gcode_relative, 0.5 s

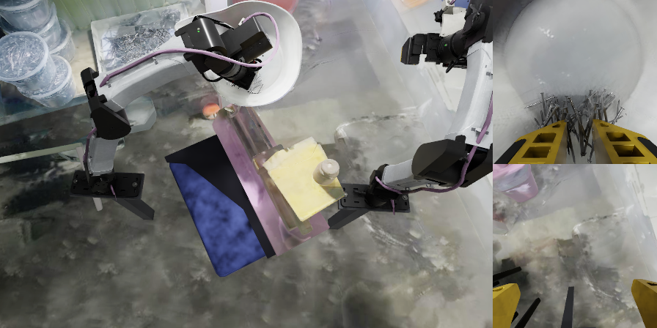R 279 -449 304, 45 -1 -89, -2 -100 0, 94. L 240 1 264, 47 -23 -85, -47 -88 -2, 20. Camera -262 -20 969, 34 1 -94, 5 -100 1

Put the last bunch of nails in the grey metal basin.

T2 G91 G1 X4.7 Y-3.8 Z-13.3 A0.2 B0.6 C0.4 S0.0
